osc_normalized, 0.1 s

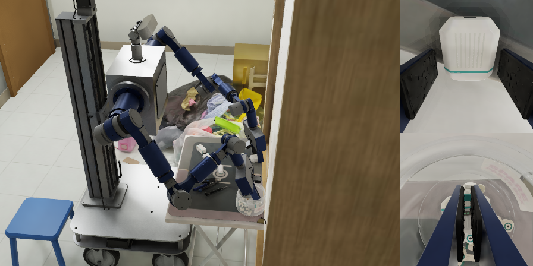R 502 -219 54, 42 -1 -91, -1 -100 0, 4. L 512 103 21, 19 8 -98, -39 92 0, 56. Camera 409 -1560 1279, -8 82 -56, 99 10 0

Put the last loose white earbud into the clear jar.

[0.000, 0.000, 0.000, 0.000, 0.000, 0.000, 1.00, -0.006, 0.000, -0.002, 0.000, 0.000, 0.000, -0.32]
